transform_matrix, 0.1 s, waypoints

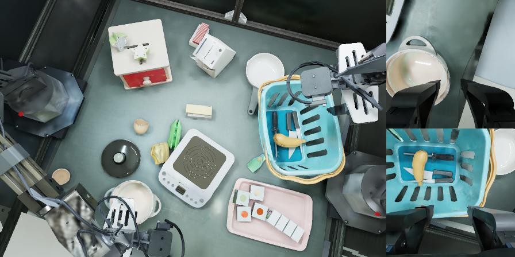R 156 -257 193, 8 4 -100, 93 35 9, 46. L -256 114 70, -1 -1 -100, -98 -18 1, 32. Camera -119 -10 719, 22 6 -97, 27 -96 1
right matrix: -0.355 0.932 0.078 0.156 0.935 0.353 0.036 -0.257 0.006 0.085 -0.996 0.193; gripper: 0.046
left matrix: 0.181 -0.983 -0.010 -0.256 -0.983 -0.181 -0.012 0.114 0.010 0.012 -1.000 0.070; gripper: 0.032

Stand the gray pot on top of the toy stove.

right matrix: -0.356 0.931 0.081 0.156 0.935 0.354 0.032 -0.257 0.001 0.087 -0.996 0.194
left matrix: 0.166 -0.986 -0.001 -0.254 -0.986 -0.166 -0.004 0.116 0.003 0.002 -1.000 0.059
